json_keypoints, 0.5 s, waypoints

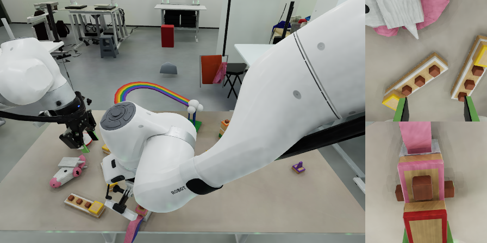R 282 75 47, 21 -8 -97, 38 93 1, 32. L 404 296 113, -5 -25 -97, 98 -19 0, 53. Camera -69 1 584, 79 -2 -61, -1 -100 2
{"right": {"points": [256.4, 84.5, 163.9, 271.8, 51.3, 46.7, 291.3, 99.4, 47.1]}, "left": {"points": [409.1, 326.5, 229.5, 439.4, 289.5, 113.6, 367.6, 303.4, 113.4]}}

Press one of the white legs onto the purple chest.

{"right": {"points": [256.5, 84.4, 163.9, 277.7, 65.6, 46.8, 285.6, 84.9, 47.0]}, "left": {"points": [436.1, 299.3, 208.3, 434.5, 251.3, 92.5, 389.4, 308.3, 92.3]}}
